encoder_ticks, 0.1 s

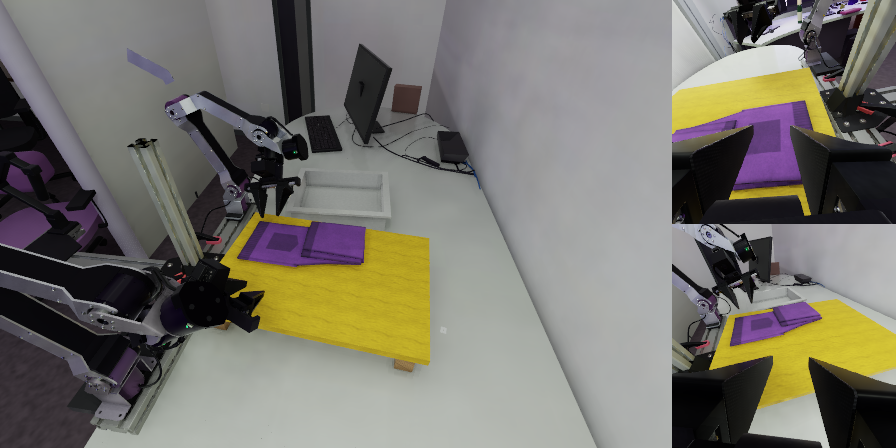R joints 2 59 40 -36 -50 -48, 231 -153 212, 34 77 -54, 91 -41 0, 44. L joints -7 63 39 -48 52 85, 178 126 180, 10 -81 -58, -97 7 -25, 46. Camera 436 -492 679, -10 76 -64, 99 13 0
2067,2720,2504,1639,1480,1502,44,1964,2761,2490,1503,2639,3020,46

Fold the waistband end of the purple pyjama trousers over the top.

2067,2720,2504,1639,1480,1502,45,1966,2789,2483,1426,2658,3015,46
